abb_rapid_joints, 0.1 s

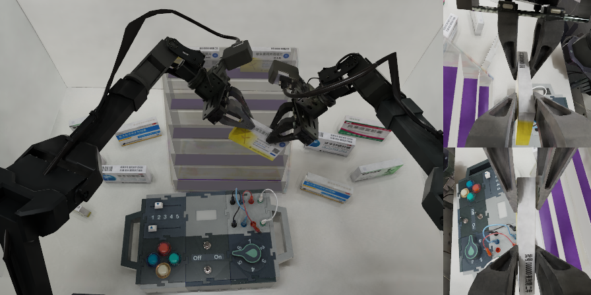R joints 10 14 1 41 82 -75, 376 -85 279, -19 64 -74, 94 -9 -32, 12. L joints -22 26 -17 -53 84 70, 391 -33 308, -28 -75 -60, -93 6 36, 12. Camera 14 7 862, 49 2 -87, 3 -100 0
T_ROB_R: MoveAbsJ [9.7,14.4,0.8,40.9,81.9,-75.4], vmax, fine, tool0;
T_ROB_R: g_MoveTo 11.8;
T_ROB_L: MoveAbsJ [-21.5,25.7,-17.0,-53.4,84.4,69.8], vmax, fine, tool0;
T_ROB_L: g_MoveTo 11.8;

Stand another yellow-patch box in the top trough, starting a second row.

T_ROB_R: g_MoveTo 27.9;
T_ROB_L: MoveAbsJ [-21.5,25.7,-16.8,-53.8,84.2,70.1], vmax, fine, tool0;
T_ROB_L: g_MoveTo 6.5;
